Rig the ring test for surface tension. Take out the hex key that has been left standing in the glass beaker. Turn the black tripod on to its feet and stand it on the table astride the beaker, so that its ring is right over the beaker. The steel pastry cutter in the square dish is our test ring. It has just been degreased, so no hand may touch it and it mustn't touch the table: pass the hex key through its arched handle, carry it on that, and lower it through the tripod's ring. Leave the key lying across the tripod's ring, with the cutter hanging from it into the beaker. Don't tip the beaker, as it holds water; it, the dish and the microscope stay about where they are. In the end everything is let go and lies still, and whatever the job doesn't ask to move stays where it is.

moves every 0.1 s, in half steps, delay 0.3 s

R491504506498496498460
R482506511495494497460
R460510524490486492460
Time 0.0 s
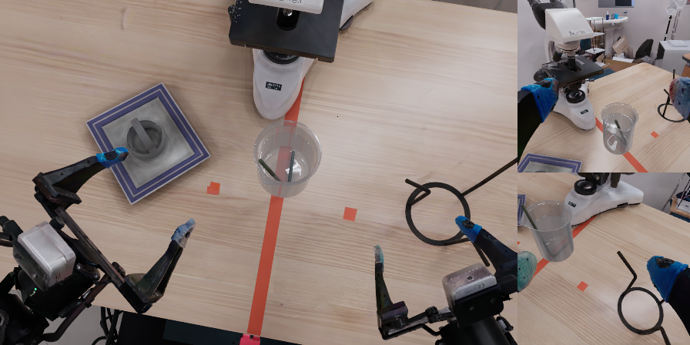C576 R546652271470533590593490535094e557615174 L478626280573489568568501427093e422616195

R443512531485480486476
R462502523494486491489
R460502526495486493500
R448516530486482488500
R452508529490484492500
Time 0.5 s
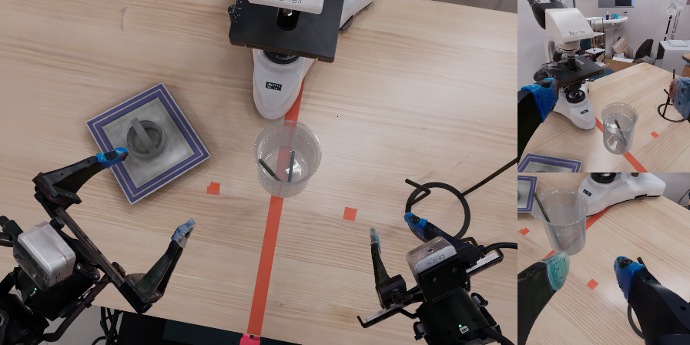C576 R538655275464542583589487545038e559619180 L478626280573489568568501427093e422616195

R452506529492484491500
R443514531486480488500
R450508529490484492500
R452510529490484492500
R448518528486482488500
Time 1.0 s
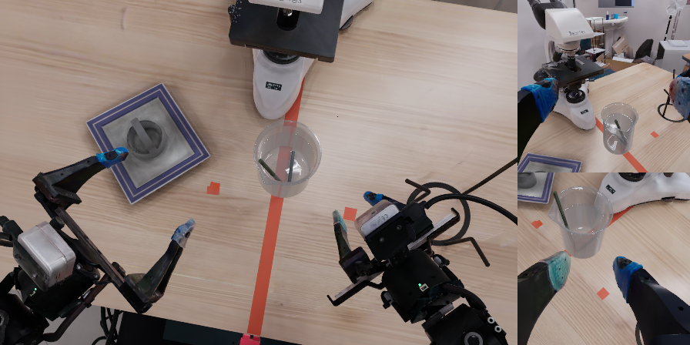C576 R527659281458555572580485558037e559625190 L478626280573489568568501427093e422616195

R450510529488484492500
R460508524491486494500e500508557
R469510518491488496500e505502550
R476510514493490495500
R482510511493494495500
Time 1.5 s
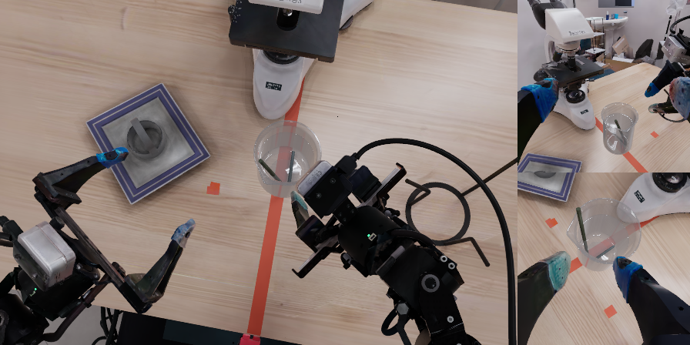C576 R514662288454566560569484571037e556632205 L478626280573489568568501427093e422616195

R479506510495494497500
R485504507
R489504506496496499500e510494523
R487506504494496499500e511492526
R492506510497496496500
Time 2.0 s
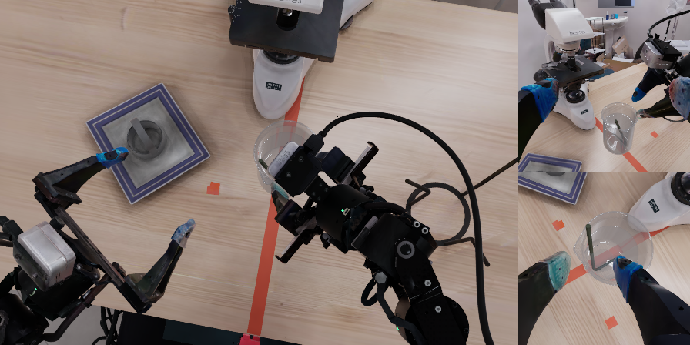C576 R509663291453571553563485576037e555633214 L478626280573489568568501427093e422616195

R491508506495496497500
R494504503
hold
hold
hold
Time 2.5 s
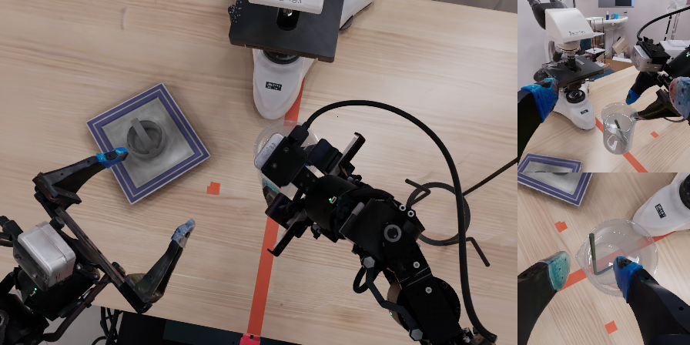C576 R506664293453573549560485579037e555632219 L478626280573489568568501427093e422616195

hold
hold
hold
hold
R496506503500502500491
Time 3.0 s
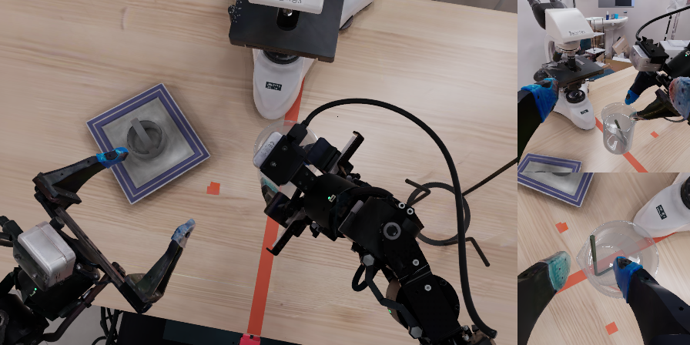C576 R506664293453574549560486579037e555632219 L478626280573489568568501427093e422616195

R491512508500502500491
R482522513498502500488
R479528520498502500492
R481528520 Le485490509
R485524517 Le483490509
R492516512e499496514
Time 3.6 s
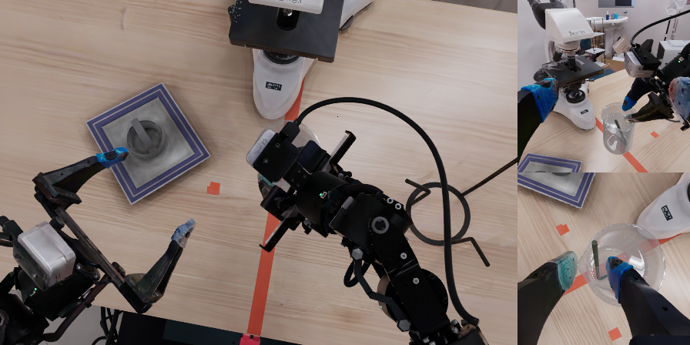C576 R503668294453574548560487579023e553632221 L478626280573489568568501427093e422616196

R493510507e504496511
R499504504502500500479
R502502502500500500479
R502502502500500500493
R502500500
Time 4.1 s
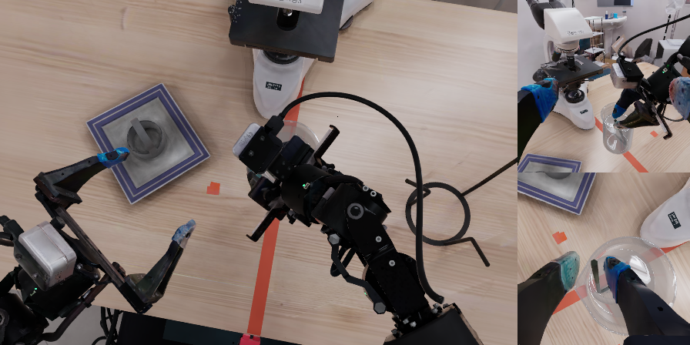C576 R500672297453574548560487579015e551633225 L478626279573490567568501426093e420615196

hold
hold
R502492500
R500484500
R492456499
R488430502
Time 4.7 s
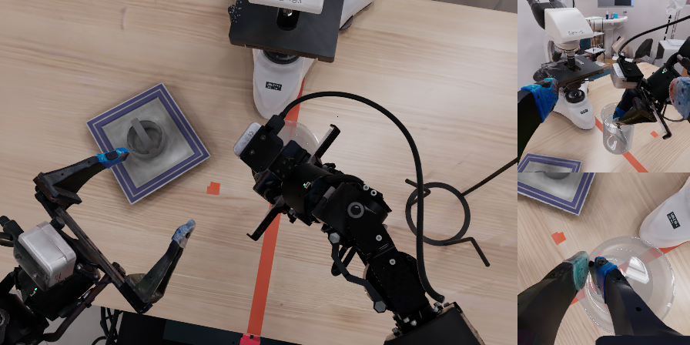C576 R500672297453574548561487579005e551632225 L478626280573489567568501427093e420615197

R485414505
R487414506
R485422507507500503496
R489422506505502503496 L500508500502498500460e498500502
R492420503 L500518500502494502460e504504501
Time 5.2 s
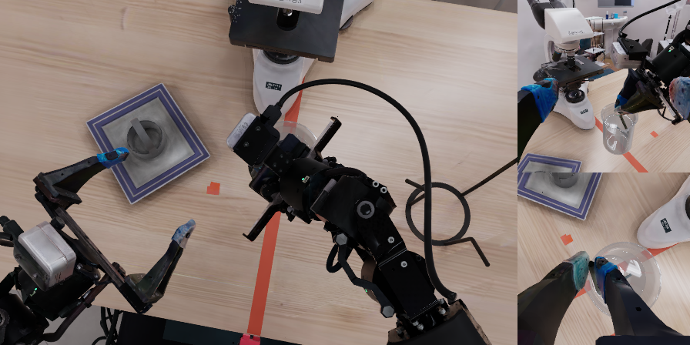C576 R499661296454576546560488579005e551632227 L478626280573489568568501427093e420615197

R493418505505502505496 L502524500502494502460
R486424502505504515496 L502540500508486501475
R483430497502508524496 L502562502511478502488
R487454498501506518496e514488512 L504550501504486501500
R487472496501506518496e520492500 L505548503506486501500
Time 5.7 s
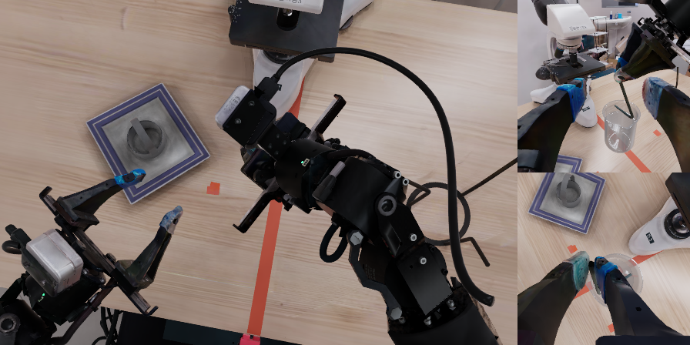C576 R497644296453574547562489578005e550630232 L478630279570488570571503430043e421616196

R489484494500508522496 L503558504513480502500
R482484491498508525496 L504564501508480501500
R484494489497510527496 L506564501508480501500
R480494491499510531496 L505566503511478502500
R482498489497508527496 L507564503509480503500
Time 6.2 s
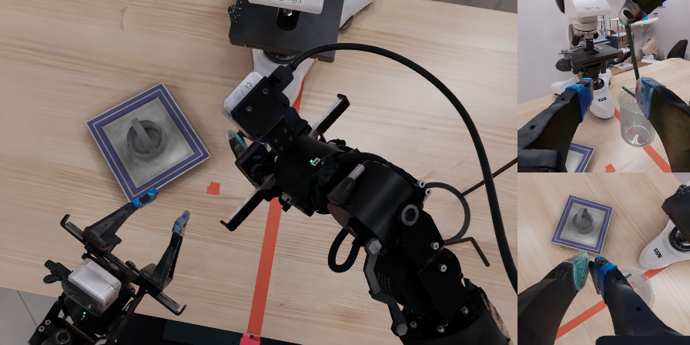C576 R494635295443565550567501574005e551630232 L478644279558483579581510442036e431623196

R484498491498508523496 L507552503508484501500
R486496492500506520496 L507542503506488501500
R489498494499506516496 L507536503504490501500
R491496497499506514496 L505526503504492499500
R491494497500504512496 L505522505504494499500
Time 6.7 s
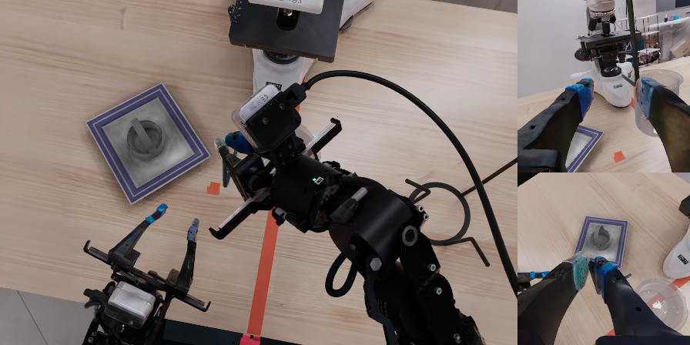C576 R490635292435554553570517569005e549633224 L478659278545477586589516458036e441631199

R496494499502504510496 L505516505
R495496497500504510496 L505512505502496502500e501508518
R493496497500502510496 L505512503502494502500e501508518
R493496497500502510496 L507514503504496499500
R494496499499504508496 L503514504
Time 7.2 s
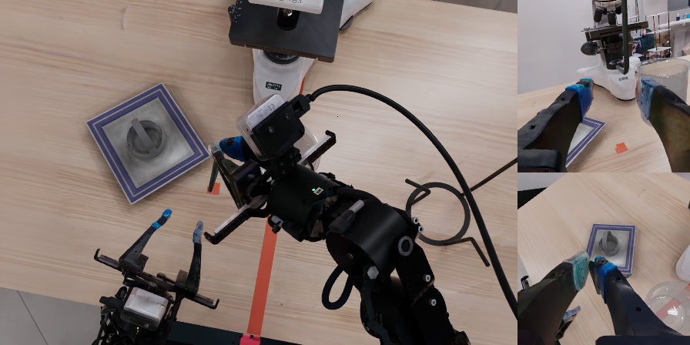C576 R489636291432548555571524566005e548634220 L479665278539475588592517464036e446634203

R496496499501502506496 L503508506
R498494502 L503502504
R500496502 L503498504
L503498504
L503498506
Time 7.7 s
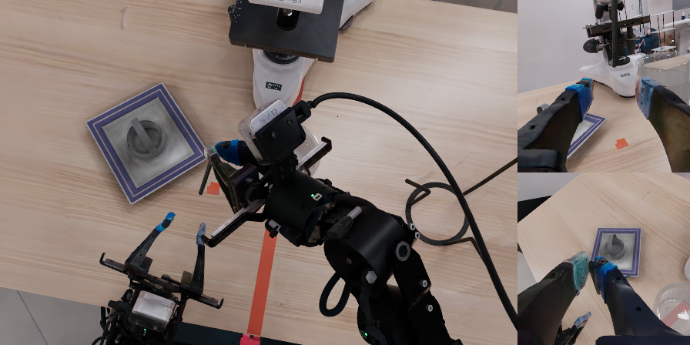C576 R487636291430545555570528565005e547635218 L479668278538473589592518466036e447635206

L503498504
hold
hold
hold
L503498508502498500491
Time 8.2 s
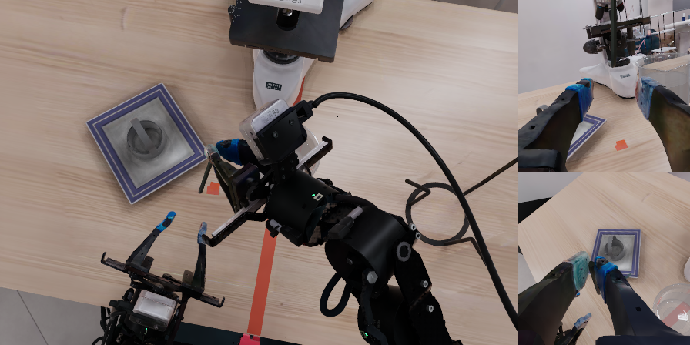C576 R488635291430544556570528565005e547635218 L479667278538473589592518466036e448636206

L504498511502498500491
L510494523504496499495
L514494530
L516490534504498497493
L514490532504498497493
L513494526e496506523
L510494523e489504520
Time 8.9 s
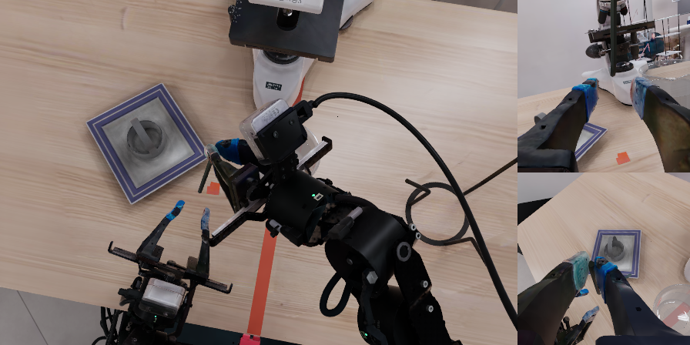C576 R487635291430544556570529565005e547635218 L481666283535470589593518469026e450637209

L508498513
L504498509
L501498504500500502479
L500500502500500502479
L500500500500500500492
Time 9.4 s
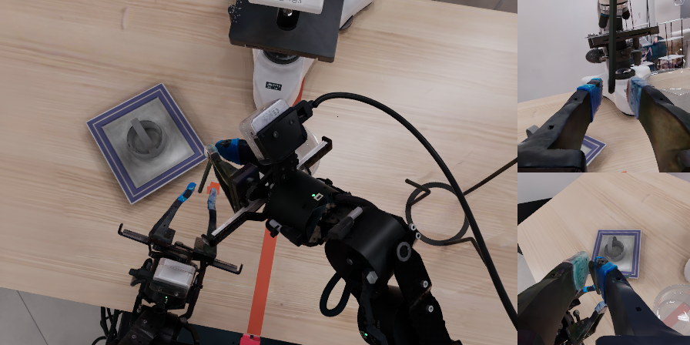C576 R487635291430544556570529565005e547635218 L484665288534469589594517470021e450638213

L502500500500500500496
L502500500500502500496
L500500500500502502495
R500500500498500500521
R500500500498500500521
R500500500500500500515
hold
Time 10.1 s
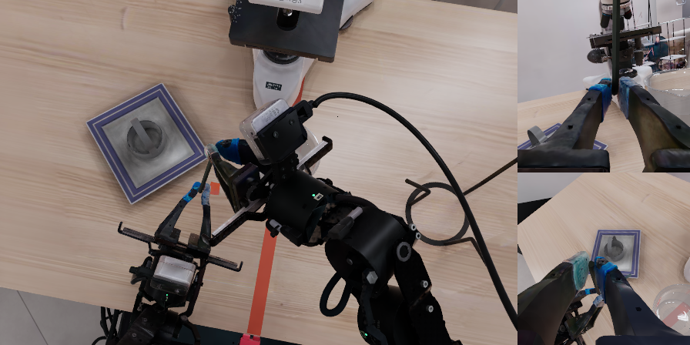C576 R487635291430544556570529565008e547635218 L484665289533469589594517471005e450638213

hold
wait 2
R506500497
R509496492
R521494484
R531496478500502498500
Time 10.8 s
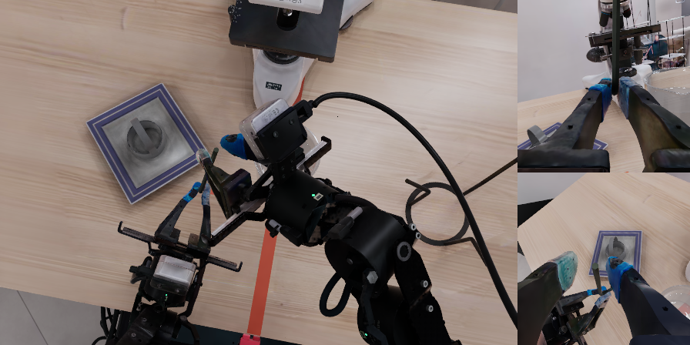C576 R487635291430544556570529565025e547635218 L484665289534470589594518471005e450638213

R546508473501506496510 L492502499499498504495
R553516468504506497510 L484506499496498509495e473496499
R559528469508510497506 L467512498493496518495e458490493
R560536473509514496500 L459516495492496526495
R545534478506512497500 L465512496493496519495
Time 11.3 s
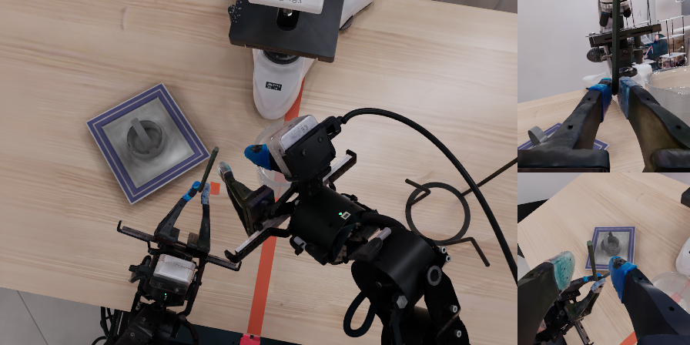C576 R495634287431543559572527564032e552634212 L483665289534470589594520471005e449638213

R545536478508512497500 L463512499494496521495
R553536476511516496500 L456514502493494528495
R545538478505514495500 L456512502494494523495
R547538477505514495500 L456510502494494521495
R555538478511518494500 L452512503491494528495
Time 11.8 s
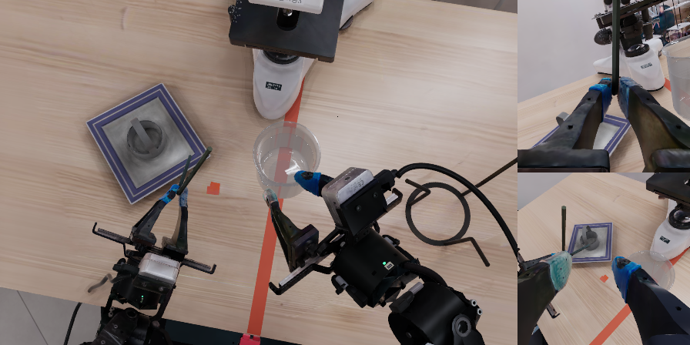C576 R508640282439537570579520558035e557629195 L475668289536483592589535471005e440635211

R547540477505514495500 L458510504494494523495
R547538477506514497500 L458510502494494523495
R557538480513518494500 L452514503493494528495
R547540479507514495500 L456510502494494523495e489490486
R547538479506514497500 L456508504494494521495e493490485
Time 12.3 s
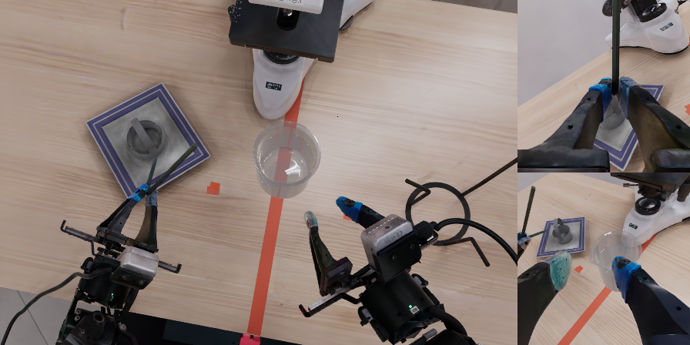C576 R519647277451531581587512548035e557622183 L465672290535497594581552472005e432632210

R560536481509516496500 L452512505492492524495
R551538481506514497500 L460512501492494522495
R551538481505514495500 L458512502492496522495
R557538480509516496500 L452512503492494526495
R551536481506514497500 L454510504494494523495e495494493
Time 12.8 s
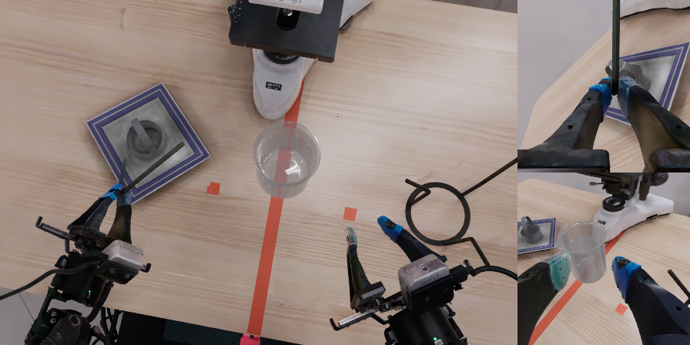C576 R532655274463523590593505537035e556619178 L455676291530510595569567471005e429629208

R552536483506514497500 L458508504496494523495e498494490
R560534483509514496500 L450512503492492526495
R554534484505512495500 L460512501492494522495
R554532486505512495500 L456510504492494522495
R560532485508512497500 L452512503492494526495
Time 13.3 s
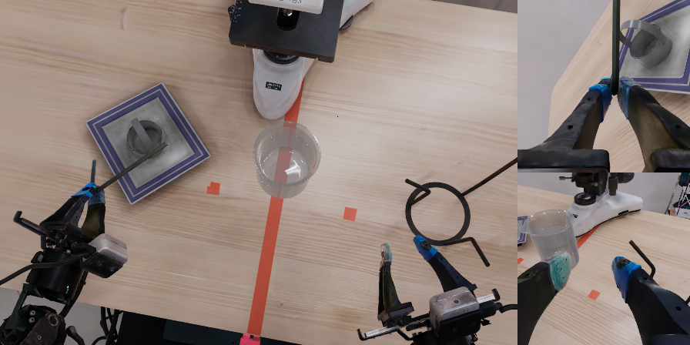C576 R545662269474516595597500526035e554620177 L445679292524521595554578469005e425626207

R552530486506510497500 L458510502494494523495e499498496
R550530487504510497500 L458512502492494524495e501500496
R552528486506508497500 L453516500492492522495
R548530487504508497500 L457514500491494520495
R527520493 L470508501494496513495
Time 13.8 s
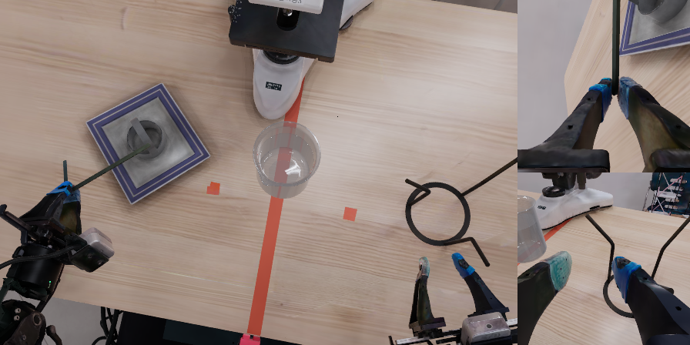C576 R559669266484510598599496516035e555622181 L435681293515531594536587466005e423624208

R521516494500502500500 L474506501496496511495
R523514494502502500500 L472508501494496513495
R527516493 L470508501495496515495
R519512494500502498500 L476506504496496513495
R516510497 L480504504497496509495e506506499
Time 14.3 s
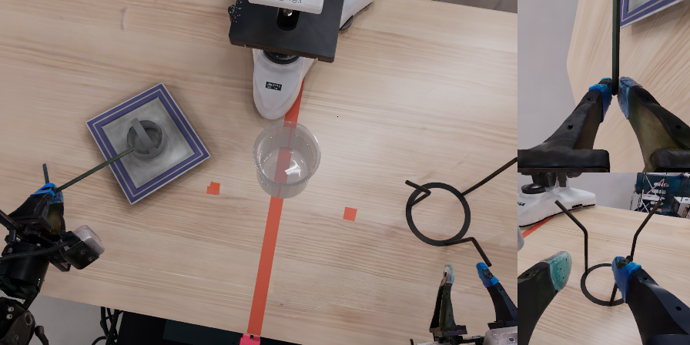C576 R568673263490506599599495510035e555625186 L428684292508537593526589462005e422624208

R510508498 L486504502499498506495e508506499
R512508498502500500500 L484504501499494504496
R511508496 L486504502497496505496
R514510498 L484504503497496507495
R510508498500500498500 L486502502499496506495
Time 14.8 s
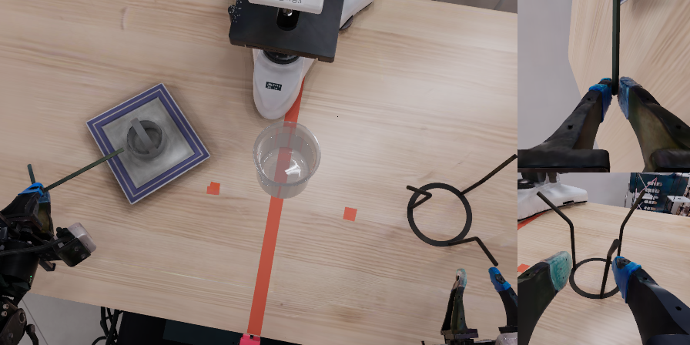C576 R572675262492505600599494508035e556627189 L423685293503540592517590460005e422624209

R506504499 L488500502
L492500501
L494500503
L494500503
L496498503
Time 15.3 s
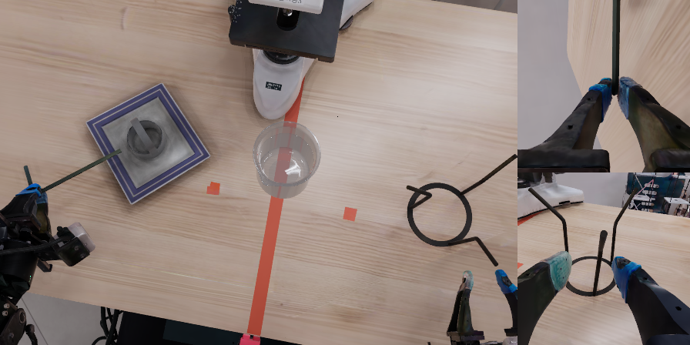C576 R575677262493504600599493507035e557628192 L422686293500541591515590459005e422624209

L496500501
L496500501
hold
hold
hold
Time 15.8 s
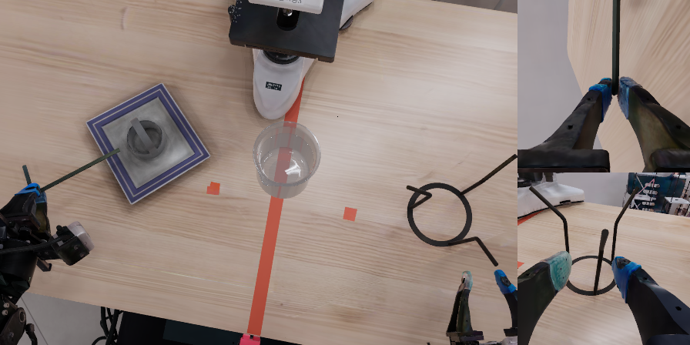C576 R574677262492505600599493508035e557628193 L421686293499541591515590459005e422624209

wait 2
R503500506500496500500
R508500509500494500500
R512500520500492500492
R509504529498488500492
R506502535500492500489
R502502536500498500492
R497502527
R494504523
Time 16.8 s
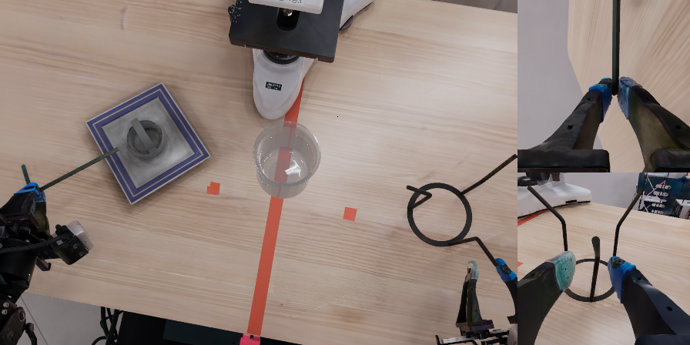C576 R576677266485505599599492515027e560628198 L421686293499541591515590459005e422624209

R493504516
R494504511
R495504505498500502480
R496504503500500502480
R496502501500500502493
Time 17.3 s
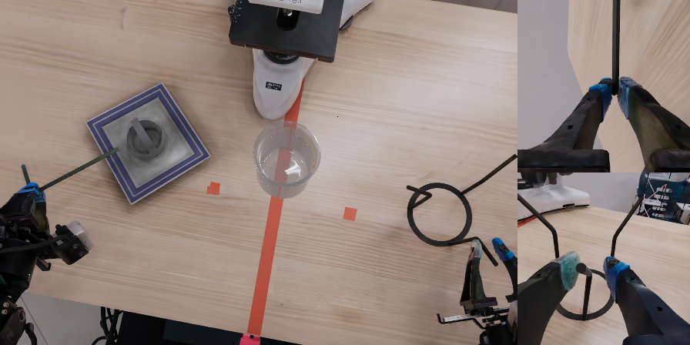C576 R576677272485504599598491516021e560629203 L421686293499541591515590459005e422624209

R496502501
R496502499
hold
R498494498
R498486498498500502496
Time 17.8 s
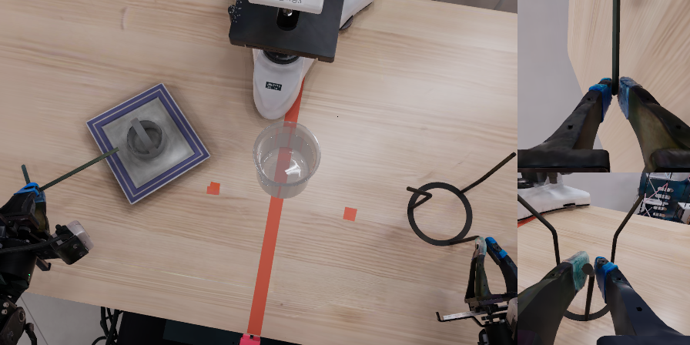C576 R576677273484504599598492516006e560629203 L421686293499541591515590459005e422624209

R502470498490504502496
R504458499484506503496
R501446504478508504496
R498442513473512507496
R495438519472512505496
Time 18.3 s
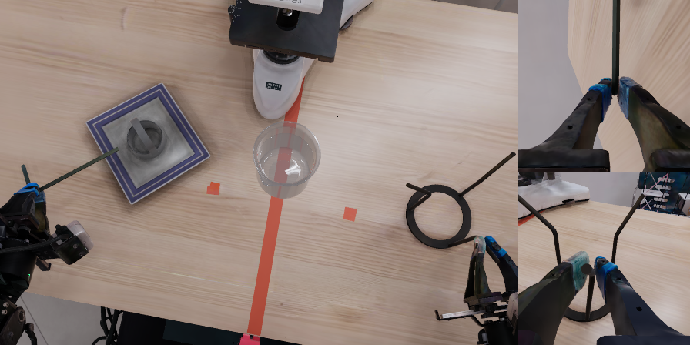C576 R576675273486512598599495514006e560627196 L421686293499541591515590459005e422624209

R496438521474512505496e518460466
R496442521474512505496e523464482
R495450519470510503496
R496456521470510505496
R496458523472512505496
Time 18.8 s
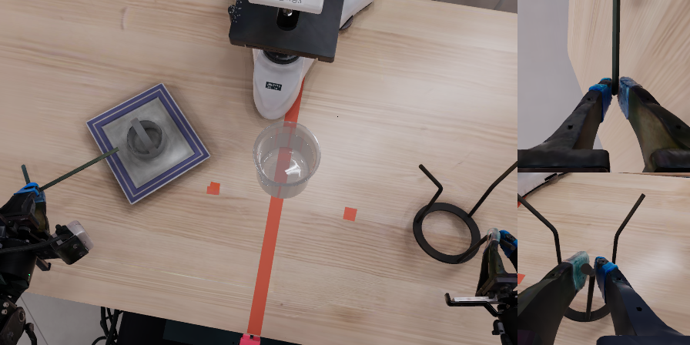C576 R576666274498541591600503501006e562618182 L421686293499541591515590459005e422624209

R496464523472512505496
R497464527472512505496
R499472527472512503496
R496480525472512505496
R496490523470512505496
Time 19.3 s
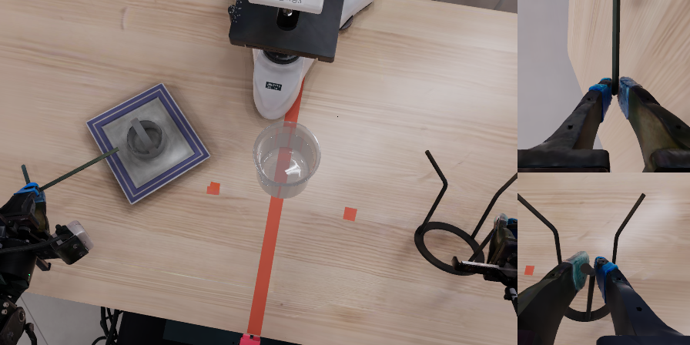C576 R576660276505568573599507486006e568615186 L421686293499541591515590459005e422624209

R500496522469512506496
R502502522469514506496
R504508522468514504496
R504514522468514504496
R502520520467516506496
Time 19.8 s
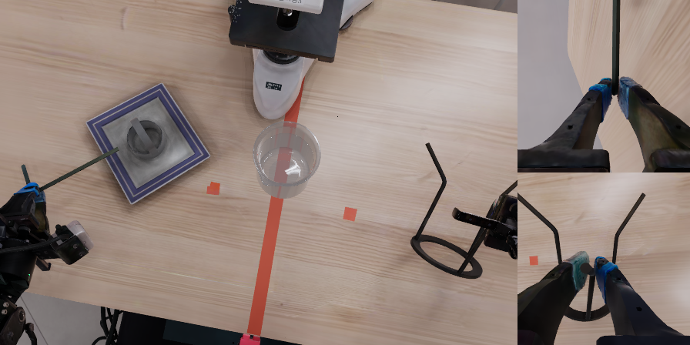C576 R575659280508587548596506472006e575615201 L421686293499541591515590459005e422624209

R499526518467516508496
R501528518467516506496
R503532516465516506496
R501536516465516506496e480484583
R502520510478510504496e493480550
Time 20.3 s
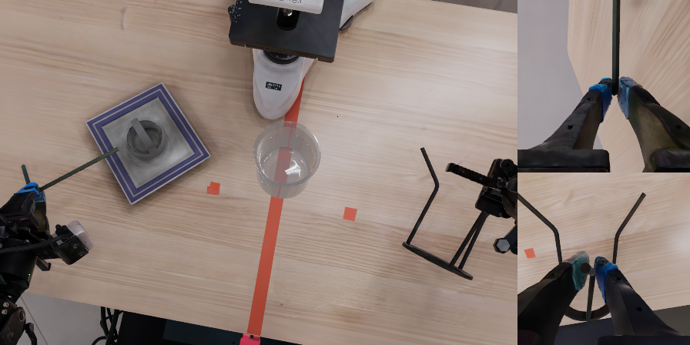C576 R575665284508598518591500460006e574617220 L421686293499541591515590459005e422624209

R505516507482508501496
R505520507482510503496
R497522505481508506496
R500514502486506502496
R502510502492504501496
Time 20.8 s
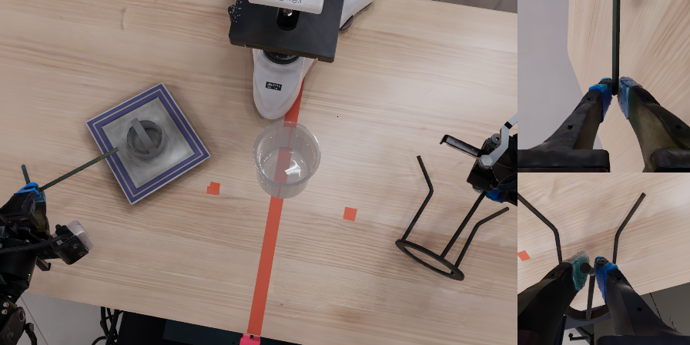C576 R575672287505600495587493451006e570615235 L421686293499541591515590459005e422624209

R502510502494504501496e497484519
R500512500492504501496e496484521
R504510499492502499496
R504506501
R500506500
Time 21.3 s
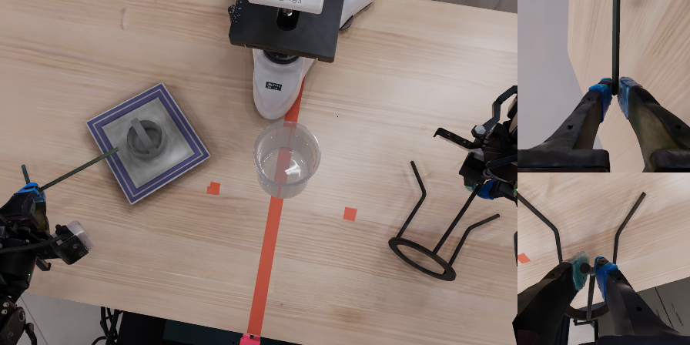C576 R574677288502599485585490449006e565613243 L421686293499541591515590459005e422624209

R502506502
R500502502500502500526
R500498500500502500526
R502498500500500500517
hold
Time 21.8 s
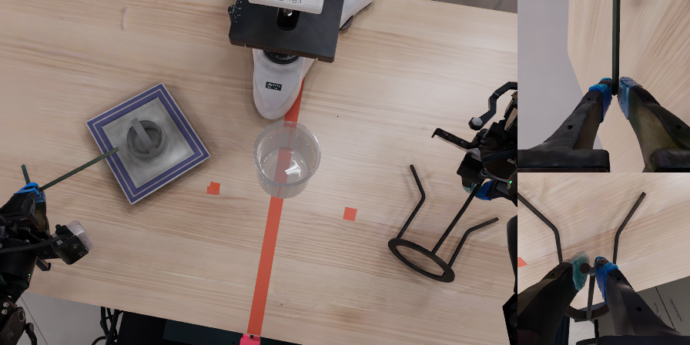C576 R575679288503598483585489449009e563612246 L421686293499541591515590459005e422624209

hold
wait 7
R500490502
R499480504
R499468508502496500506
R497462509502490498506
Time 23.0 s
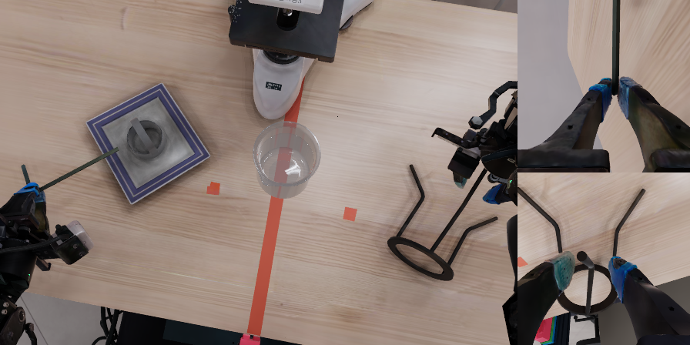C576 R575679287502598482585489448030e564612246 L421686293499541591515590459005e422624209

R497470505503478491500
R494482503502470489500
R493494497502464489500e518488489
R494502489500462488500e520488486
R498502490499462486500
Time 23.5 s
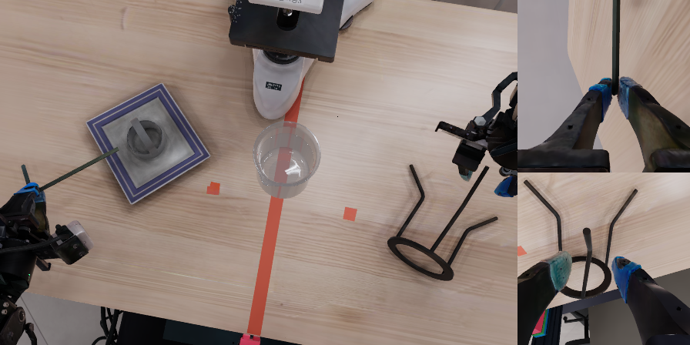C576 R575671289507598484589487457035e567610244 L421686293499541591515590459005e422624209

R493500497502460487500
R491500496502460487500
R490504490502462487500
R488504488502462487500e518488487
R488504488500462490500e516488487
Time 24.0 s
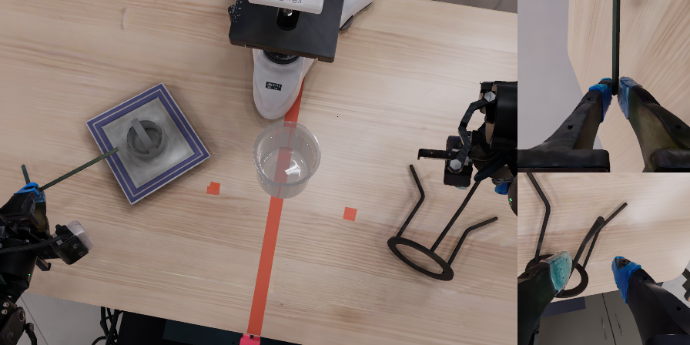C576 R574670287522597489596477487035e571609241 L421686293499541591515590459005e422624209

R488500488500460490500
R487498494504460489500
R483500487502462489500
R481504483500462490500
R480502481502460489500
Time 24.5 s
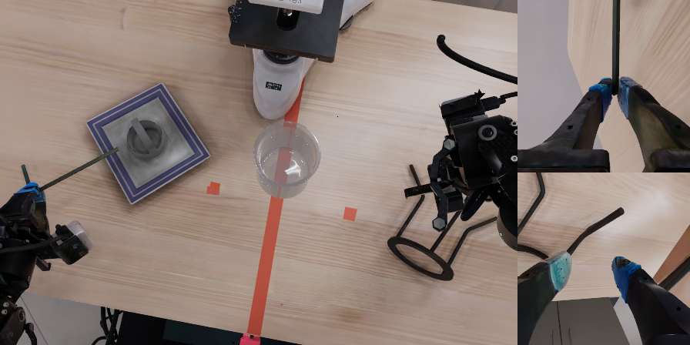C576 R572670285535594500592466518035e575607237 L421686293499541591515590459005e422624209

R478500480502460489500
R476502478500460490500e507514470
R474502478501460492500e505518469
R471502473499464494500
R473498474501464492500
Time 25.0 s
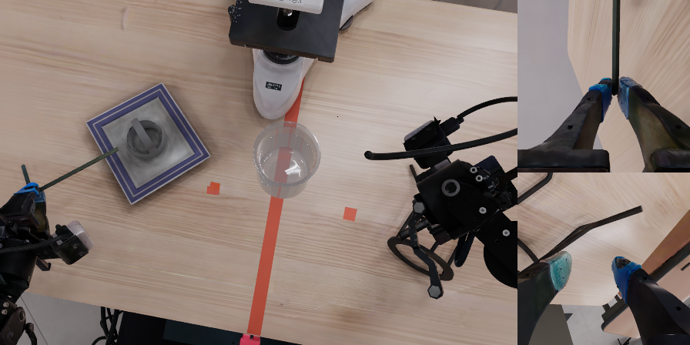C576 R569669282543589516576455546035e577606232 L421686293499541591515590459005e422624209

R471502473500462490500
R468504469500462490500e500518467
R466508470500462490500e497524462
R466510468498464490500
R468512469500464488500
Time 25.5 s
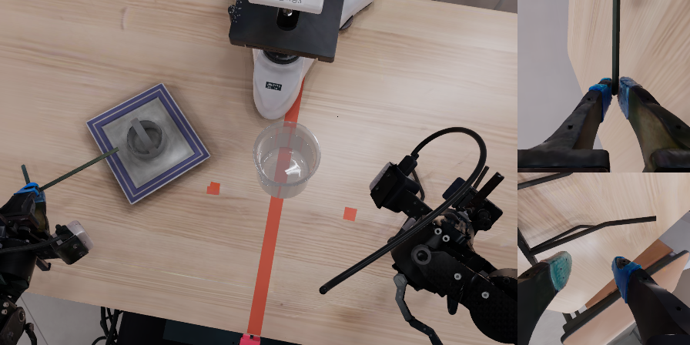C576 R564668277545584532552447567035e579607226 L421686293499541591515590459005e422624209

R468516469499464486500
R468522469498464486500e490524469
R469524475498464486500e488528466
R471528477498468486500
R477528484499468484500
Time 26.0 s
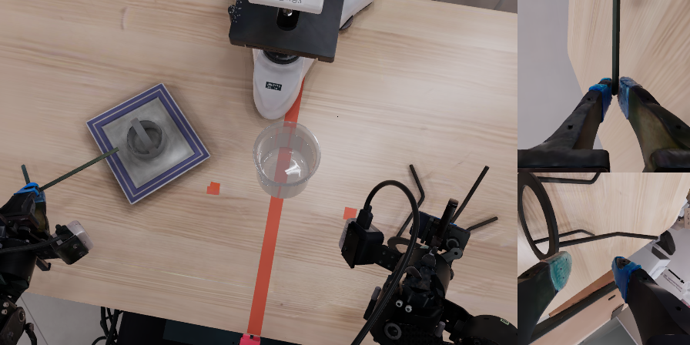C576 R558670271543577547520441578035e579611221 L421686293499541591515590459005e422624209

R479530485499466482500
R481530487499466482500e487520474
R484528489498468480500e486520468
R490526488496472480500
R491522494498470480500
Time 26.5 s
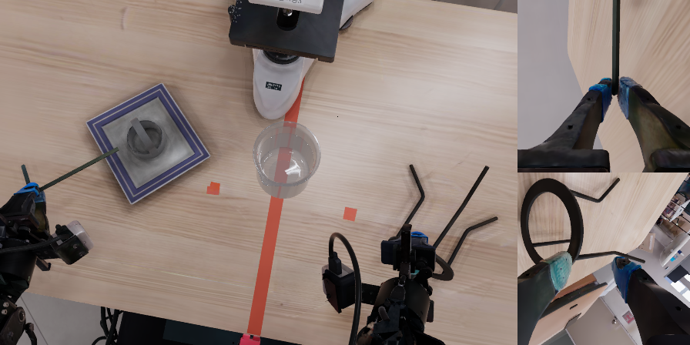C576 R553675269539569561485439578035e576615216 L421686293499541591515590459005e422624209

R491520496498468480500
R493516495498482490500e494508477
R493512497498482490500e493508473
R493514497499474484500
R495518495498470480500
